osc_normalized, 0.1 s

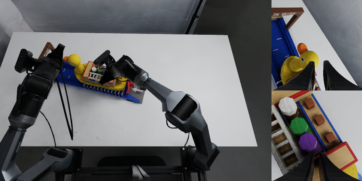R 380 108 140, 34 35 -87, 72 -69 0, 7. L 345 286 318, 79 16 -59, 57 -56 61, 12. Camera -6 2 851, 38 -2 -92, -1 -100 2

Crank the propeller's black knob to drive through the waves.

[0.002, -0.008, 0.023, 0.001, -0.013, 0.016, 0.70, 0.018, -0.024, -0.033, 0.007, 0.024, 0.005, 0.76]
